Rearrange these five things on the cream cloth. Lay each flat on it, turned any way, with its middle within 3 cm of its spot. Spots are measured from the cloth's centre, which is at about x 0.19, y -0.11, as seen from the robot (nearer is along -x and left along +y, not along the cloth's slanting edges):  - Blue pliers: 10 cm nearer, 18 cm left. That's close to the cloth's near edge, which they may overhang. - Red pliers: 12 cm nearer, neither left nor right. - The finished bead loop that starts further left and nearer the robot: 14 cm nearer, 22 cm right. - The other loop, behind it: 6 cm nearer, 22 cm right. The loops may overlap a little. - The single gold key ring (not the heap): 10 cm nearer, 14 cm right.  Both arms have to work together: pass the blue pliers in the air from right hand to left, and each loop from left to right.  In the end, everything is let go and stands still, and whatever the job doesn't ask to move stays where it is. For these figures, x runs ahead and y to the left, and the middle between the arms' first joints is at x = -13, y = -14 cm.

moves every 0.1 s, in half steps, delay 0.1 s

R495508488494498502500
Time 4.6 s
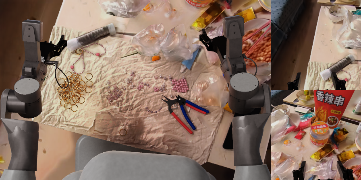C579 R562770346490558581599499513070e573732212 L441776343508561579599501490071e433732209

R490518479488496503500
R487530461482492505500
R480538447477490508500
R487532457480494505500
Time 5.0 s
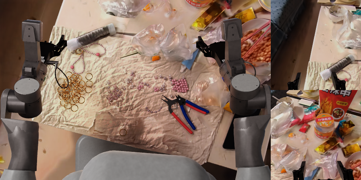C579 R559775340484565574598504517070e574731211 L441776343508561579599501490071e433732209

R487530459480492505500
R480538449476490506500
R484536453478492506500
R480536451476490506500
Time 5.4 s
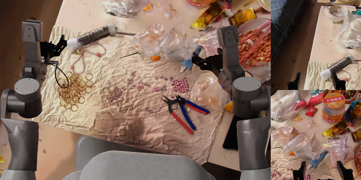C579 R555782330477575562597512522070e577730210 L441776343508561579599501490071e433732209

R482542447474490504500
R485536457478492502500
R483536455478492496460
R480538449475490490460
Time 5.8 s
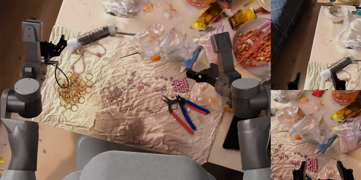C579 R551790320472584546595518525064e579730210 L441776343508561579599501490071e433732209

R485528461481492491466
R485528463483492487485
R484538453478490480494
R483528465483492485500
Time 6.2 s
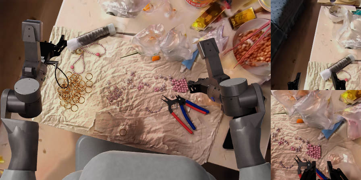C579 R548799309479593529595512529024e582730214 L441776343508561579599501490071e433732209

R485526463481492483500e608472574
R495532458476490476500e604468597
R495534454476490476500e573474587
R500536452476490476500e548480577
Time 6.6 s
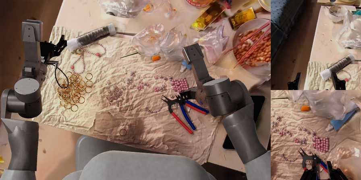C579 R543802304484597520595510530024e591728222 L441776343508561579599501490071e433732209

R503530462480490479500e522488558
R499518482489492487500
R497512488493494492500
R493510486494496494500
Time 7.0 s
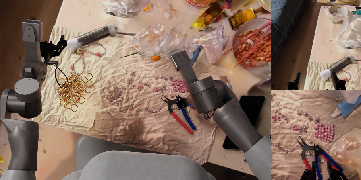C579 R543808297495600506594502535024e595725232 L441776343508561579599501490071e433732209

R495508490496498494500
R493506492496498496500
R493508488494498496500e508492525
R495508490496498496500e508492527
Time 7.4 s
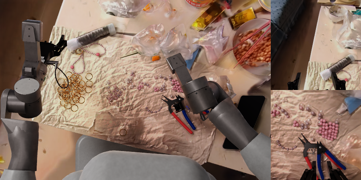C579 R541810294498600502593502536024e595725235 L441776343508561579599501490071e433732209

R504508496498496494500
R502506496
hold
hold
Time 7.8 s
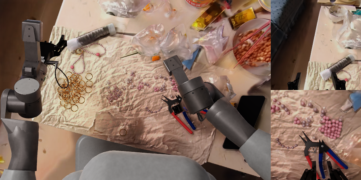C579 R542811293500600501593500537024e595725238 L441776343508561579599501490071e433732209

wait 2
R502504498
R504510496500498500500
R506510496
R510510495500498498500e524480530
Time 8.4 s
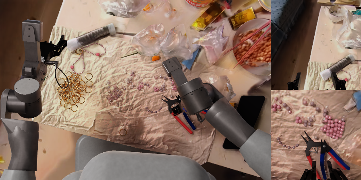C579 R541812292500600500592500538024e596724238 L441776343508561579599501490071e433732209

R508510495500496498500e529476536
R516510501502494498500
R508510501
R508514499
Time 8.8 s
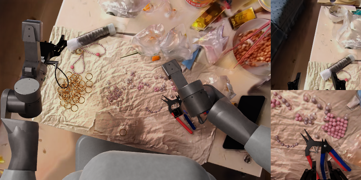C579 R542814291500600500591500541024e599721243 L441776343508561579599501490071e433732209

R504512500e510486527
R502512500e511482533
R508512505
R506512502
